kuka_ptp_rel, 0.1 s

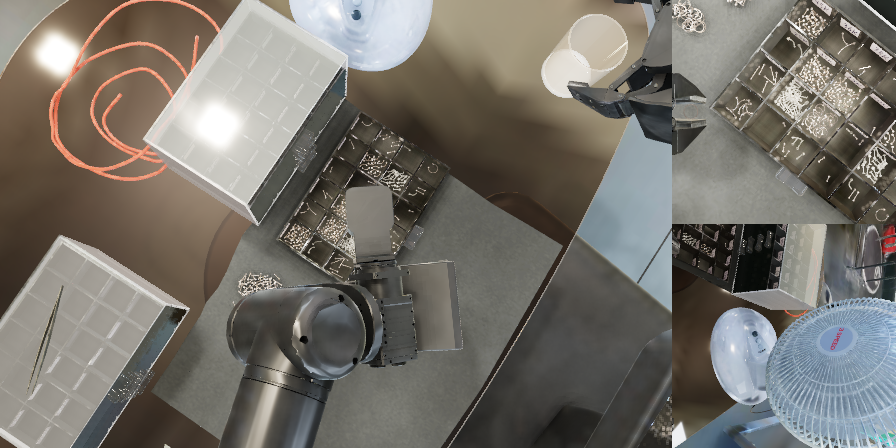R joints 81 -23 -23 -136 -26 4 5, 196 -349 234, 82 10 -56, 14 -99 4, 105. L joints -33 20 -82 -93 95 63 57, 222 -10 55, 6 -8 -99, -78 -62 0, 11. Camera 234 52 976, 9 -13 -99, -84 -55 0

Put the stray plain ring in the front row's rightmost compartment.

L: PTP_REL {A1 0.31, A2 -1.19, A3 -0.62, A4 0.01, A5 -2.33, A6 -1.38, A7 -1.17}
L: GRIP(0.0)
